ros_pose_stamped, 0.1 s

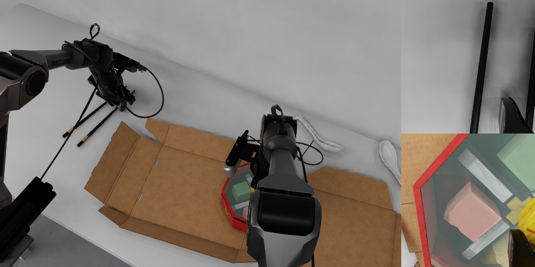R 340 -178 73, -1 0 -100, 100 5 -1, 24. L 442 294 13, 16 -2 -99, -11 -99 0, 27. Camera -201 -297 984, 54 28 -79, 46 -89 0
right_pose: {position: {x: 0.3404, y: -0.1776, z: 0.0726}, orientation: {x: -0.689, y: -0.725, z: 0.003, w: 0.001}}
right_gripper: {position: 0.0239}
left_pose: {position: {x: 0.4425, y: 0.2938, z: 0.0130}, orientation: {x: 0.995, y: -0.055, z: 0.082, w: 0.005}}
left_gripper: {position: 0.0269}

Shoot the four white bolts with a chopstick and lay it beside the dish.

right_pose: {position: {x: 0.3397, y: -0.1780, z: 0.0612}, orientation: {x: -0.689, y: -0.724, z: 0.001, w: 0.002}}
right_gripper: {position: 0.0099}
left_pose: {position: {x: 0.4428, y: 0.2930, z: 0.0111}, orientation: {x: 0.995, y: -0.056, z: 0.086, w: 0.005}}
left_gripper: {position: 0.0258}
